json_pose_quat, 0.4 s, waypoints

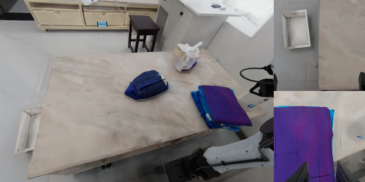R 193 -636 673, 42 -31 -86, -34 -93 17, 34. L 276 336 756, 47 0 -88, 2 -100 1, 98. Camera 55 -1 1011, 54 -24 -80, -25 -96 12
{"right": {"position": [0.193, -0.636, 0.673], "rotation": [0.125, 0.952, -0.146, 0.238], "gripper": 0.034}, "left": {"position": [0.276, 0.336, 0.756], "rotation": [0.004, 0.970, 0.012, 0.245], "gripper": 0.098}}

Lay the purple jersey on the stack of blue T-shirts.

{"done": true}
